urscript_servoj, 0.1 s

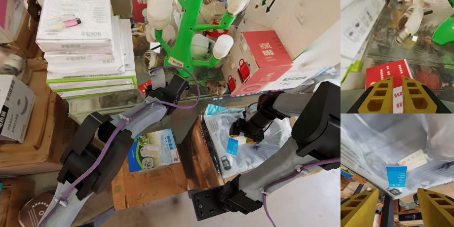R joints -42 116 58 -44 2 -9, 196 -442 -47, -17 10 -98, -54 -84 1, 60. L joints -49 147 111 -17 -44 -41, 475 -110 17, 81 13 -58, 14 -99 -2, 9. Camera 95 -22 615, 37 -20 -91, -23 -97 12
servoj([-0.7253, 2.0222, 1.0122, -0.7634, 0.0389, -0.1579]) # right
rq_move(91) # right
servoj([-0.8486, 2.5670, 1.9321, -0.2941, -0.7612, -0.7148]) # left
rq_move(229) # left

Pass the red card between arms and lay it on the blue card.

servoj([-0.7275, 2.0229, 1.0091, -0.7620, 0.0367, -0.1604]) # right
servoj([-0.8590, 2.5065, 1.9077, -0.2785, -0.7251, -0.7139]) # left
